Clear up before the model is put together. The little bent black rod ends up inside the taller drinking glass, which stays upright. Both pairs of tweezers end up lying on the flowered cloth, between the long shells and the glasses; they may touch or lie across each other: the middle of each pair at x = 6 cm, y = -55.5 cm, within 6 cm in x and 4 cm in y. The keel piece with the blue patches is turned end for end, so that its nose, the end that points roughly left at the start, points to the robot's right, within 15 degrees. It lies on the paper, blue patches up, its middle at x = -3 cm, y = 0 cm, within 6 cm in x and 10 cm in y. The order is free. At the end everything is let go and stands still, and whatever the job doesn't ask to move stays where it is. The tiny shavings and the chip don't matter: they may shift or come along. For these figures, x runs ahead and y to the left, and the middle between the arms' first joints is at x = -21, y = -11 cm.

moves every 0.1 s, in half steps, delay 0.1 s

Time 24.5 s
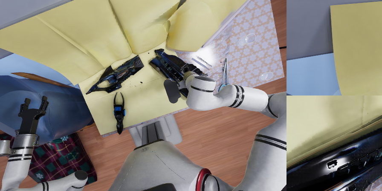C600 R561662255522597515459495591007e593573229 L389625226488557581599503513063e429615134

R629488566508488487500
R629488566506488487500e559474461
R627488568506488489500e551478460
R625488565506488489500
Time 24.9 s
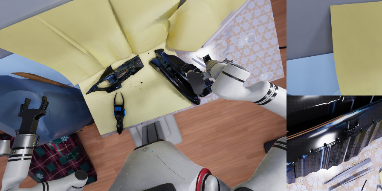C600 R586660268527594521448496585007e605567223 L389625226488557581599503513063e429615134

R625488565508486487500
R623486565508486487500
R625488563506486489500
R623488565506486489500
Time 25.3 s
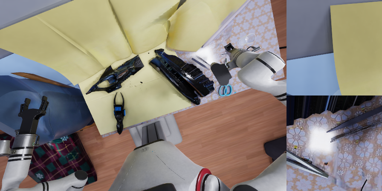C600 R607659280532591528438497579005e611563217 L389625226488557581599503513063e429615134

R621486565508488489500
R610488559508488491500
R601490553506488491500e501520494
R565494537505494495500e498520500
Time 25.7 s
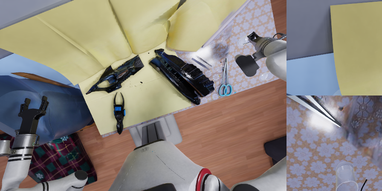C600 R634656294536586536428501570005e613563215 L389625226488557581599503513063e429615134

R534502518502498498500
R511502510
R501500506
R493500503
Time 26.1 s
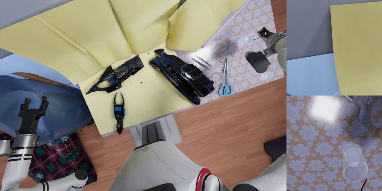C600 R639656296537585537428501569005e612565215 L389625226488557581599503513063e429615134

hold
hold
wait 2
R514520511512500492500
R529542521521500481500
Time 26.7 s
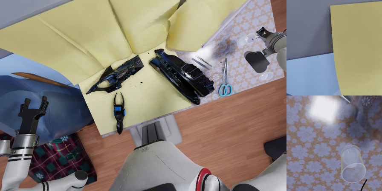C600 R640656298539583541429499570005e612568215 L389625226488557581599503513063e429615134

R520560511515496480500
R509558510512496486500
R498550502507498493500
R489548492
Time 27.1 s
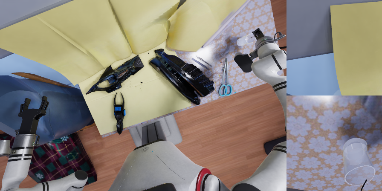C600 R643667300547574549428499570005e610576214 L389625226488557581599503513063e429615134

R489538494
R494530497
R494516501
R496506501
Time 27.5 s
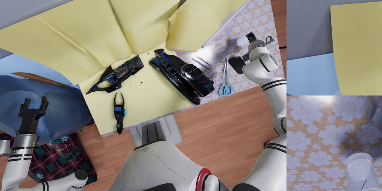C600 R643672299547574549428500570005e608581214 L389625226488557581599503513063e429615134

R496502501
hold
hold
R498502500498500500507
R498502500498500500507
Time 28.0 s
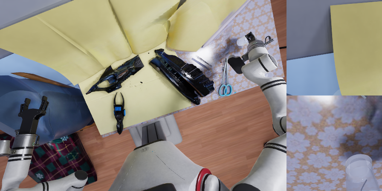C600 R642672299547574549428500569006e608581214 L389625226488557581599503513063e429615134

R500500500500500500506
hold
hold
hold
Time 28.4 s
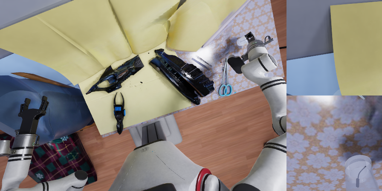C600 R642673299547574549428500569012e608580214 L389625226488557581599503513063e429615134

hold
R500480500
R500460500
R501432496
R500416490
R500426488
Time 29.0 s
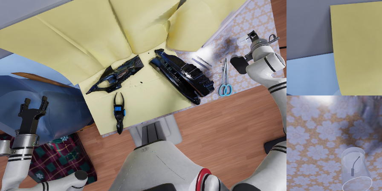C600 R640664299546574549427499569012e611575213 L389625226488557581599503513063e429615134

R502444488
R503474492
R504488499
R504498499
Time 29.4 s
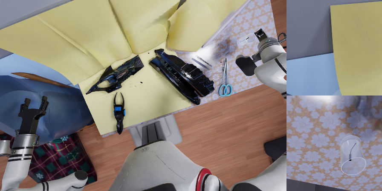C600 R639655297546574549428500569012e615568211 L389625226488557581599503513063e429615134

R504498499
hold
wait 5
L520512491492500499500
L541524485484500497500
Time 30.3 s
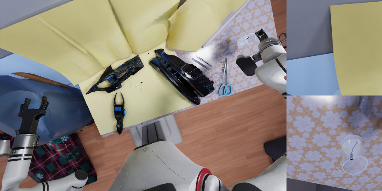C600 R640655297547574549428500569012e615568211 L390626225487558580599503514063e429615135

L573544474474502498500
L593554465466502496500
L608560461462504496500e498500510
L606560461462504496500e492496513
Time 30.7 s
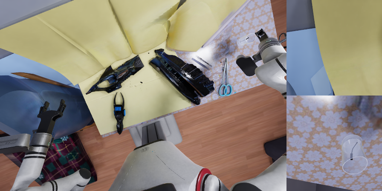C600 R640655297547574549428500569012e615568211 L408636219490575565599502513063e431616138

L601560452460504497500
L600556448460504497500
L603550444460504495500e505496543
L602548438461504493500e506494539
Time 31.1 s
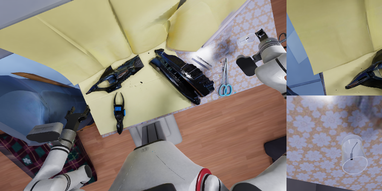C600 R640655297547574549428500569012e615568211 L430649208495591541599501511063e431615143

L593544430462506498500
L593544426462504496500
L580540420462508500500e452462547
L580534424462506498500e481472552
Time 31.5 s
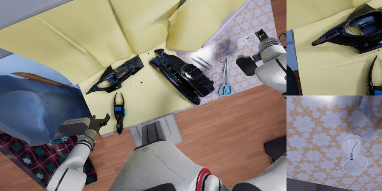C600 R640655297547574549428500569012e615568211 L449658192499599514599500511063e427611151

L560524445472508497500
L543516462482506497500
L522508479492502499500
L507502493e495494507
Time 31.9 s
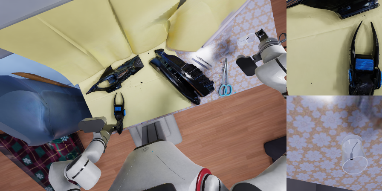C600 R640655297547574549428500569012e615568211 L458662183501600500600499508063e426609156

Le491492507
hold
hold
hold
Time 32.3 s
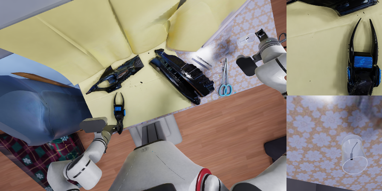C600 R640655297547574549428500569012e615568211 L458662183500600500600500507063e426609156

L516522499
L531546497
L527562494
L517568495e480496485
L507564495e474490488
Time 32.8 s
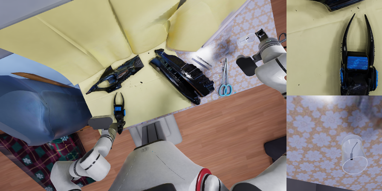C600 R640655297547574549428500569012e615568211 L464673183501600500600499507063e426610153

L496556497
L496532499
L498510498
hold
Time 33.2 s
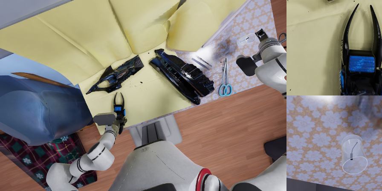C600 R640655297547574549428500569012e615568211 L463680183500600500600500507063e423610151

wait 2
L498508500
L498514500
L498512498
L498512498
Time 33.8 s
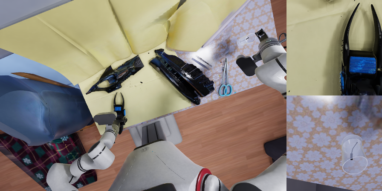C600 R640655297547574549428500569012e615568211 L463681183500600500600500507063e423610150

L498514498
L498510500
L500510500
L500514500e493494505
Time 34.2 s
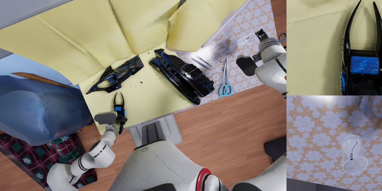C600 R640655297547574549428500569012e615568211 L463684183500600500600500507063e423610150

L500512498e493494505
L498504500500500500460
L500502500500500500460
L500500500500500500460
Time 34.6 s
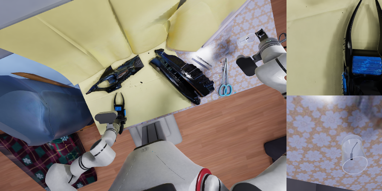C600 R640655297547574549428500569012e615568211 L463685183500600500600500507052e423609150

L500500500500500500460
L500500500500500500460
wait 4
L498474500
L498448500500498502490
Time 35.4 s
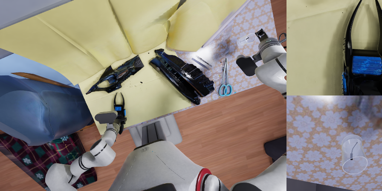C600 R640655297547574549428500569012e615568211 L463684182501600500600499508052e423609150

L501444506500476502490
L507452507500454500490
L511472508500442500490
L511486508500438500490e518504513
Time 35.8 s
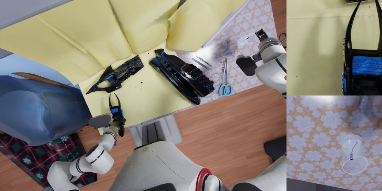C600 R640655297547574549428500569012e615568211 L464674184500600500593500536052e426610154

L513494508500438500490e512502512
L510496512500440500490
L512496512500438500490
L513498510500436500490
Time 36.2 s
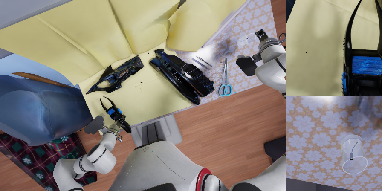C600 R640655297547574549428500569012e615568211 L466673186500600500571500570052e430611155

L515500509500436500490e519504507
L515502509500436500490e513500510
L512500512500442500490
L512500512500440500490
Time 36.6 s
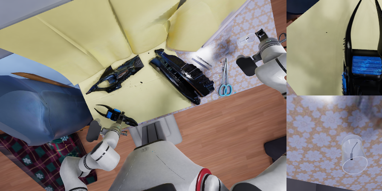C600 R640655297547574549428500569012e615568211 L469673188500600500525500597052e436613156

L511504508500436500490
L511506506500436500490e518506499
L511516506500436500490e511502498
L511526510500440500490
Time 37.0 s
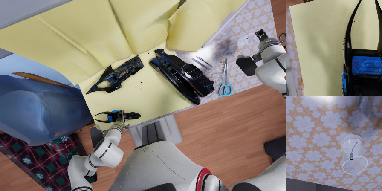C600 R640655297547574549428500569012e615568211 L471675190499600500478500597052e441615154

L508540503500466498490
L504548499500490498490
L498540498e472494499
L498528500e467488513
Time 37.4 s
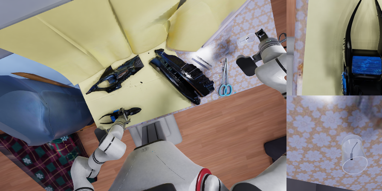C600 R640655297547574549428500569012e615568211 L472682191500600500463500593052e442616152

L496512501
hold
hold
hold
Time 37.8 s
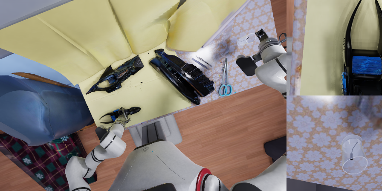C600 R640655297547574549428500569012e615568211 L472685191500600500463500593052e438615153

hold
L500500500500500500514
L500500500500500500511
L500500500500500500510
hold
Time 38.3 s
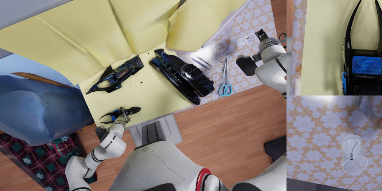C600 R640655297547574549428500569012e615568211 L472685191500600500463500593062e438615153

hold
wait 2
L500478500
L500458500
L497428504
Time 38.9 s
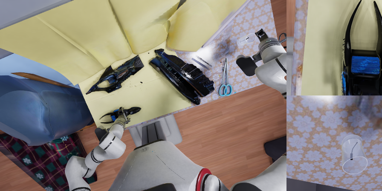C600 R640655297547574549428500569012e615568211 L472682191500600500463500593062e438614155

L495408505e490472559
L467428527e464460559
L435456548
L438478544
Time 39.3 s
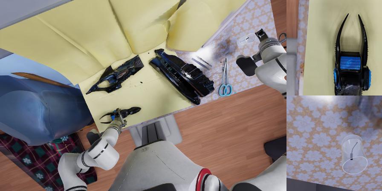C600 R640655297547574549428500569012e615568211 L466667196500600500463500593062e433609163

L458488532
L481496515e471476514
L493498505e480482511
hold
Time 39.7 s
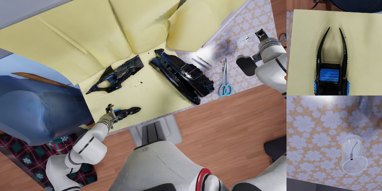C600 R640655297547574549428500569012e615568211 L461665200500600500463500593062e428605166

hold
hold
hold
hold
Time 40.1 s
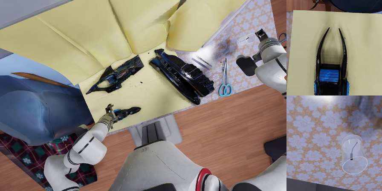C600 R640655297547574549428500569012e615568211 L460665200500600500463500593062e427604166

hold
hold
hold
hold
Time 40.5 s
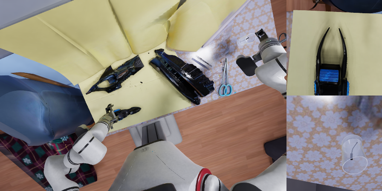C600 R640655297547574549428500569012e615568211 L460665200500600500463500593062e427604166

hold
hold
hold
hold
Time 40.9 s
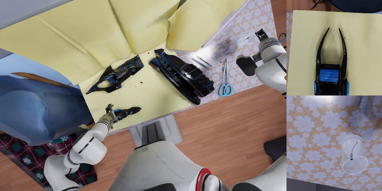C600 R640655297547574549428500569012e615568211 L460665200500600500463500593062e427604166

done
